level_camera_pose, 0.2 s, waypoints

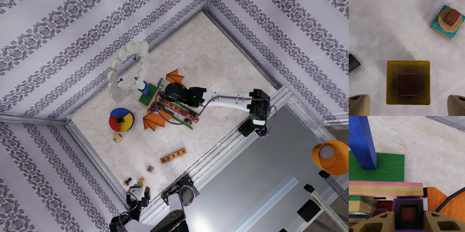R -57 818 240, -58 69 44, 49 -14 86, 23. L -199 894 -311, -2 86 51, 100 0 4, 65. Camera 950, -1 99 11, 100 1 0
R486704310442569544549486586023 L450723172498586551600500504065

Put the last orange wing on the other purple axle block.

R487705309443570543549487586000 L450723172497586551600500504066
